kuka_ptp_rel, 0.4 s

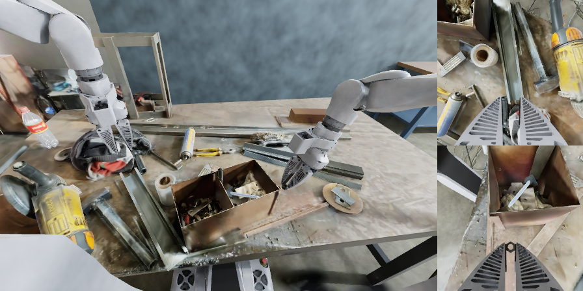R joints 21 -68 -127 -106 25 -7 62, 180 -221 118, -11 32 -94, 95 32 0, 17. L joints -53 55 153 -93 -5 -36 -61, 241 350 234, 4 3 -100, -50 87 0, 34. Base. Camera -222 24 620, 78 0 -63, 0 -100 1

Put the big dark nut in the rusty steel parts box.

R: PTP_REL {A1 6.55, A2 -0.05, A3 6.27, A4 -9.83, A5 6.52, A6 -15.24, A7 3.93}
R: GRIP(3.1)
L: GRIP(35.3)
